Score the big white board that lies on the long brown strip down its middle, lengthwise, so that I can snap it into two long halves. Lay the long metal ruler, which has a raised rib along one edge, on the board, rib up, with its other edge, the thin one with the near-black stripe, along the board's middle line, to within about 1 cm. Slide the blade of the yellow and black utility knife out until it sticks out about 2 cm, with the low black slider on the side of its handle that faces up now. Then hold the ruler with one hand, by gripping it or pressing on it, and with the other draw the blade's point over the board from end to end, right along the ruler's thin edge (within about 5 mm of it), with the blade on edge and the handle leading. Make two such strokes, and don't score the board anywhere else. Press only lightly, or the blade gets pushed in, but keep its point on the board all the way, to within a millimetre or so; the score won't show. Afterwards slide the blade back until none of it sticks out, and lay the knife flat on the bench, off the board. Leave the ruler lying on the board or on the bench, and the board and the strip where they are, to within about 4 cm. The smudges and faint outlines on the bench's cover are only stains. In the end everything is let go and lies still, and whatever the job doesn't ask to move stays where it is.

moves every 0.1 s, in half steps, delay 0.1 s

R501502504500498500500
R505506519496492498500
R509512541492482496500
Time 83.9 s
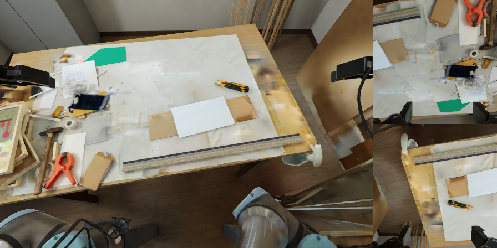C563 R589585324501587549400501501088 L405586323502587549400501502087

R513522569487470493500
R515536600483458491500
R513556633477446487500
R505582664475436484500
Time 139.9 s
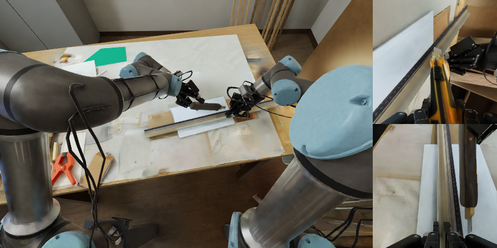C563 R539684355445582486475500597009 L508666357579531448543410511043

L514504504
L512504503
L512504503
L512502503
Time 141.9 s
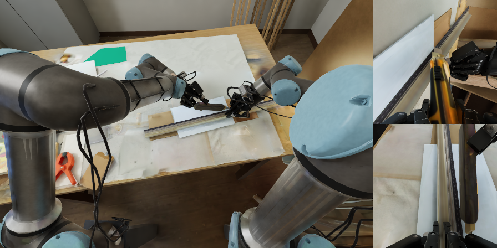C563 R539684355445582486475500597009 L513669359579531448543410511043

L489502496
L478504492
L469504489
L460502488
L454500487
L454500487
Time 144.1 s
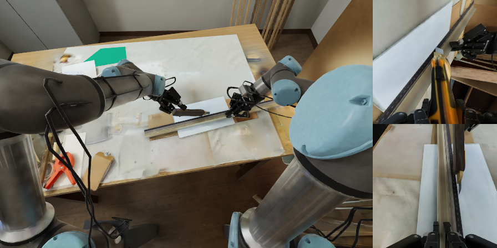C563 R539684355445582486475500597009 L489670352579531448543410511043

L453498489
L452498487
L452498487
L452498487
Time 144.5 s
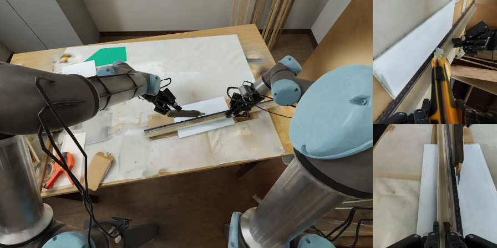C563 R539684355445582486475500597009 L483670351579531448543410511043

L452498487
L453498486
L453498486
L453498486
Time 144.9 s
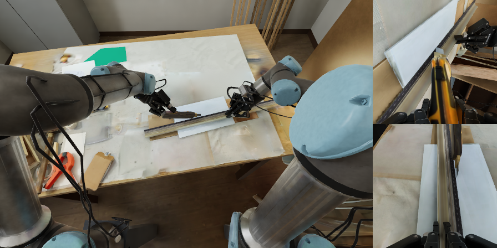C563 R539684355445582486475500597009 L478670349579531448543410511043

L452498487
L453498489
L453498489
L453498489
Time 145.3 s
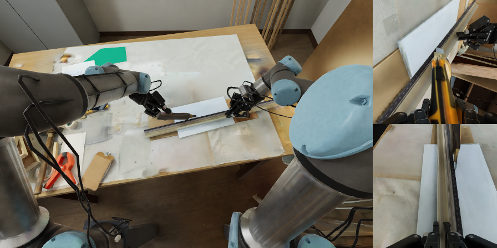C563 R539684355445582486475500597009 L473670348579531448543410511043

L452498487
L452498487
L453498486
L453498486
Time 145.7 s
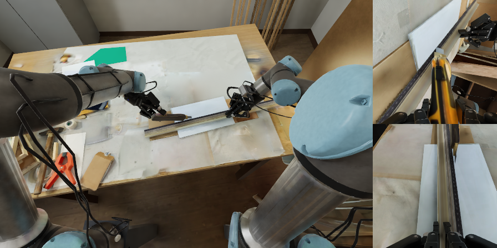C563 R539684355445582486475500597009 L467670346579531448543410511043

L453498486
L452498487
L452498487
L452498487
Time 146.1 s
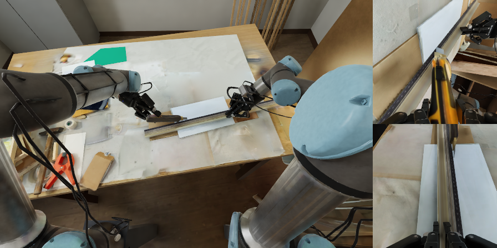C563 R539684355445582486475500597009 L462670345579531448543410511043

L453496486
L453496486
L453496486
L454496487498500501490
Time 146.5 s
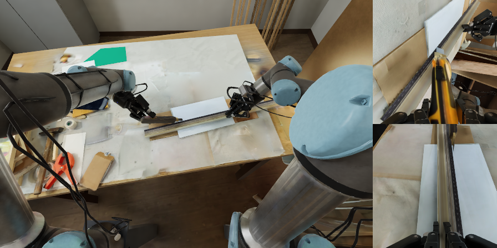C563 R539684355445582486475500597009 L456670343579531448543410511043

L464496490
L465496492
L468496492
L469496494
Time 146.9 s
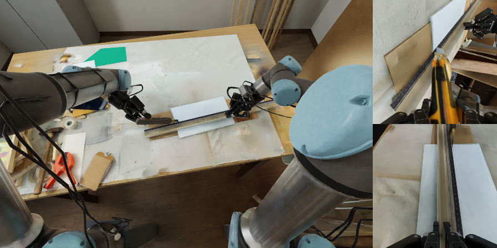C563 R539684355445582486475500597009 L452670342579531447543410512043

L471496492
L472496494
L472496494501500502490
L475496494
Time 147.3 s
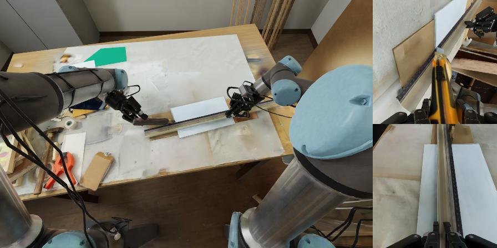C563 R539684355445582486475500597009 L449670341579531447543411512043

L479484496
L480474498
L482464496
L482456499
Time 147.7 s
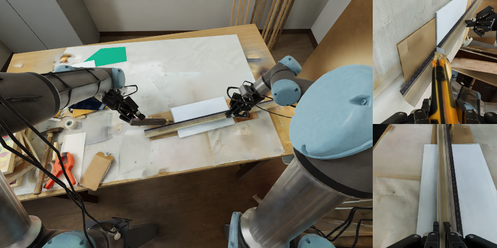C563 R539684355445582486475500597009 L446669341579532447544411512043

L486464498
L490474500
L493484501
L496490501
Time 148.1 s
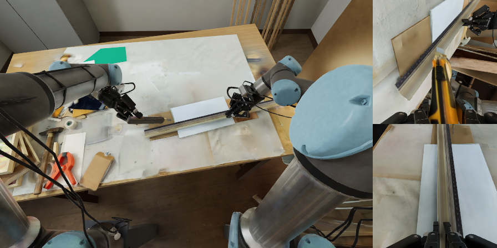C563 R539684355445582486475500597009 L445665341579532447544411512043

L497492500
L497494500
L497496500
hold
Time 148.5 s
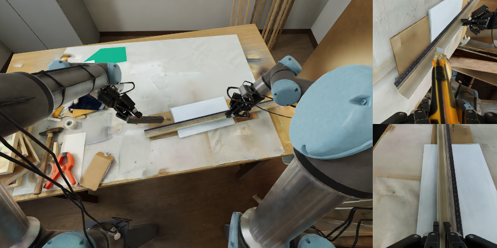C563 R539684355445582486475500597009 L444664341579532447544411512043

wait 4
L503502513511502501490
L504504525522504503490
L507506535535506503490
L508506542542508505490
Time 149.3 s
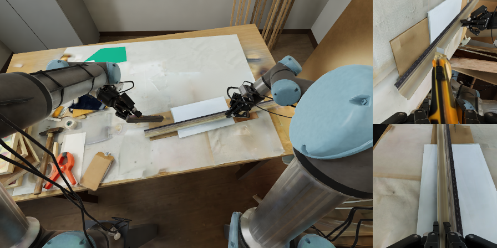C563 R539684355445582486475500597009 L444664342579534448544411508043

L509508544547508504490
L509508547548508506490
L509508547549508504490
L510508548549508504490
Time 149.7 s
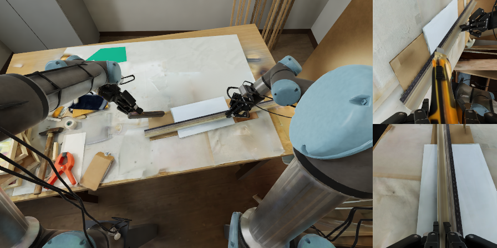C563 R539684355445582486475500597009 L445665347576545453546412490043

R500500497500500500531 L508508549549508504490
R500498497500500500531 L508508549549508504490
R500498497500500500531 L508508549549508504490
R500498497500500500531 L508508549549508504490
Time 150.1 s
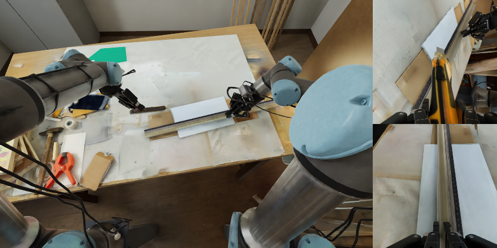C563 R539684355445582486475500597014 L446666353574555461547417470043

R500498500500500500521 L510510548549508504490
R500496500500500500505 L510512548548510506490
R500486500 L509516547547510504490
R501476502 L509518547547508504490
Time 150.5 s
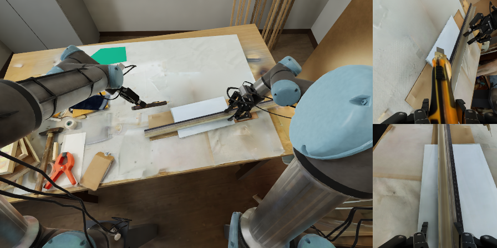C563 R539684355445582486475500597040 L446667359572564471547426452043

R501466502 L507520545547508504490
R502458503 L509522544547508504490
R505456503500500500507 L509524544544508504490
R509454505500500500507 L509524544544508504490
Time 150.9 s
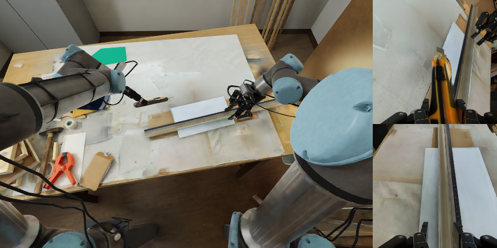C563 R539680355444582485475500597040 L447669365570569482546437437043

R515456506500500500516 L508526542544508504490
R518458506500500500516 L508528542542508505490
R523460507500500500521 L508530542541508503490
R525460509500500500520 L508530542541508503490
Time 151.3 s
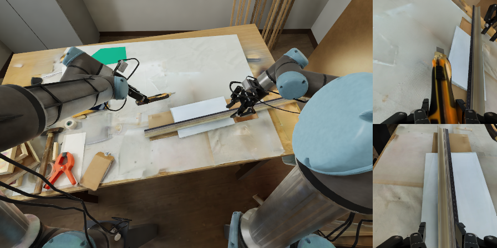C563 R541675355444582485475500597050 L448672370568573493545451425043

R527460509500500500523 L509530541541508503490
R527462509500500500521 L509530541541508503490
R527462509502500499524 L509528541544506504490
R529462508502500499521 L509528541544506504490
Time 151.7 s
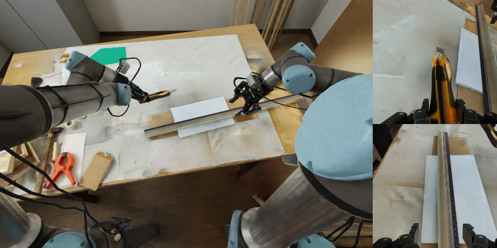C563 R543671356444582485475500597070 L449675376567574503543465417043

R523470507502500499514 L508528539544506504490
R517480505500500500511 L508530539541508503490
R509488505 L508532539541508503490
R505494503 L507534538538508503490
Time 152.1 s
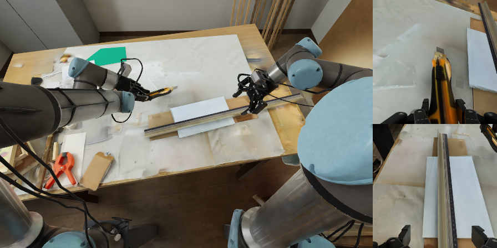C563 R546667356444582485475500597088 L449678381566574515541482411043

R502496503 L506536533534506504490
R502498503 L507540528530506502490
L505544519520504502490
L504548512514502502490
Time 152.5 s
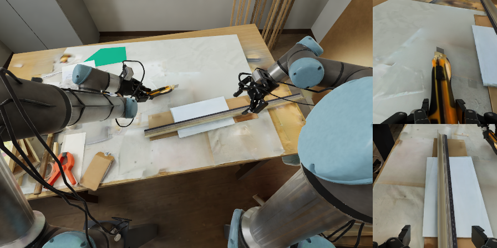C563 R546666357444582485475500597088 L450682385566572524539496408043

L504540505507502502490
L503528500
L503518498500500500517
L503512498500500500517
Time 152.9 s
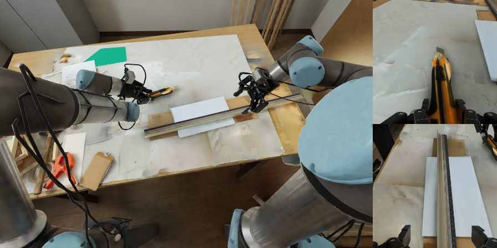C563 R547666357444582485475500597088 L450686387565571527538500408043

L503508498500500500517
L503506498500500500517
L502504499500500500516
L502504499
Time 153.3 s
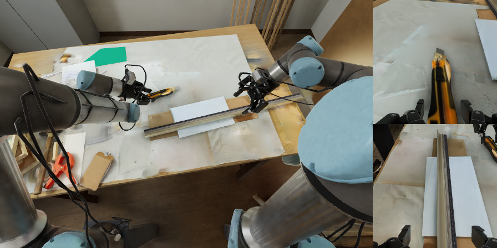C563 R547666357444582485475500597088 L450687386565571527538500408058

hold
hold
hold
hold
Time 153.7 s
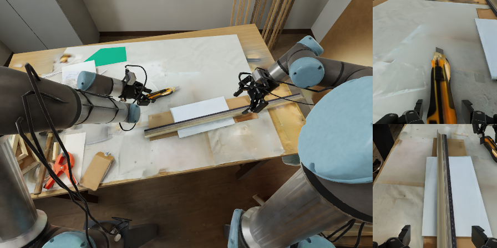C563 R547666357444582485475500597088 L451687386565571527538500408059

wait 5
L500488500
L500478500
L500468500
L500460500
L505458503
L509460505
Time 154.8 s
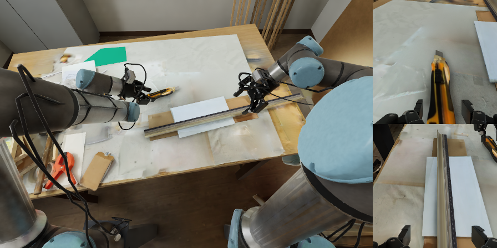C563 R547666357444582485475500597088 L451684386565571527538500408059

L519468511500502500460
L524474514500502500460
L523482513500502500460
L524488514
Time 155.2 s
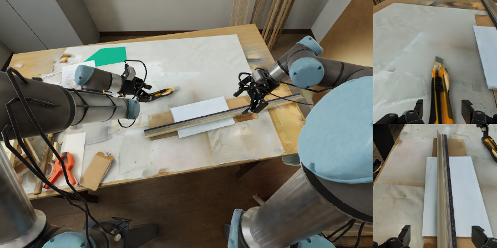C563 R547666357444582485475500597088 L452680387565571527538500407054

L524490514500502500460
L524492514500502500465
L524494514500502500479
L523498513500500500480
